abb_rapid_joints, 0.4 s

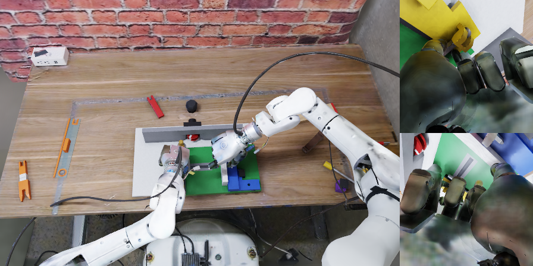R joints 6 -49 -70 -85 -51 68 1, 432 -78 109, -24 3 -97, -1 -100 -3, 25, tips 42 -143 239, 43 -177 239, 32 -140 150, 53 -143 142, 67 -149 120. L joints 43 36 62 -126 89 53 -58, 460 63 55, 12 -4 -99, 99 11 12, 14, tips -4 153 234, -4 176 232, 4 149 142, 22 154 132, 41 162 118. Camera 0 22 1123, 48 -2 -88, -5 -100 0
T_ROB_R: MoveAbsJ [5.8,-49.4,-70.3,-85.1,-50.9,68.4,1.3], vmax, fine, tool0;
T_ROB_R: g_MoveTo 25.5;
T_ROB_R: Set_thumb [41.8,-142.7,238.8];
T_ROB_R: Set_index [43.1,-177.1,239.0];
T_ROB_R: Set_middle [31.6,-140.3,150.0];
T_ROB_R: Set_ring [53.2,-143.4,142.3];
T_ROB_R: Set_little [67.0,-149.2,119.7];
T_ROB_L: MoveAbsJ [42.7,36.4,61.7,-125.7,88.6,52.9,-58.0], vmax, fine, tool0;
T_ROB_L: g_MoveTo 14.0;
T_ROB_L: Set_thumb [-4.0,153.0,234.4];
T_ROB_L: Set_index [-3.7,176.0,232.1];
T_ROB_L: Set_middle [4.1,149.1,142.0];
T_ROB_L: Set_ring [22.1,153.5,132.4];
T_ROB_L: Set_little [40.8,162.1,118.0];

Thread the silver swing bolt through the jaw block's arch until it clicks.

T_ROB_R: MoveAbsJ [2.7,-64.4,-66.2,-93.5,-43.3,63.3,0.0], vmax, fine, tool0;
T_ROB_R: g_MoveTo 26.7;
T_ROB_R: Set_thumb [41.8,-142.9,238.8];
T_ROB_L: MoveAbsJ [42.7,36.4,61.7,-125.6,88.6,52.9,-58.0], vmax, fine, tool0;
T_ROB_L: g_MoveTo 16.6;
T_ROB_L: Set_thumb [-3.7,153.6,234.1];
T_ROB_L: Set_index [-3.7,175.7,232.0];
